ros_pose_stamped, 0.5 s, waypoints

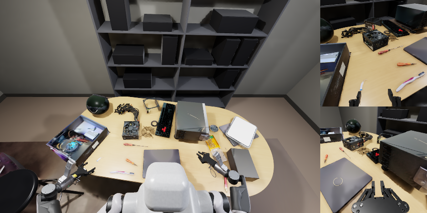R 328 -282 195, 72 62 -30, 66 -75 2, 13. L 268 527 148, 72 -41 -56, -51 -86 -2, 70. Camera -67 59 1172, 67 -5 -74, -3 -100 3
right_pose: {position: {x: 0.3281, y: -0.2817, z: 0.1948}, orientation: {x: -0.753, y: -0.288, z: -0.556, w: 0.201}}
right_gripper: {position: 0.0132}
left_pose: {position: {x: 0.2677, y: 0.5273, z: 0.1480}, orientation: {x: 0.852, y: -0.236, z: 0.453, w: 0.115}}
left_gripper: {position: 0.0704}

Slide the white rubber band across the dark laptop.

right_pose: {position: {x: 0.3557, y: -0.1406, z: 0.1199}, orientation: {x: -0.683, y: -0.543, z: -0.473, w: 0.121}}
right_gripper: {position: 0.0129}
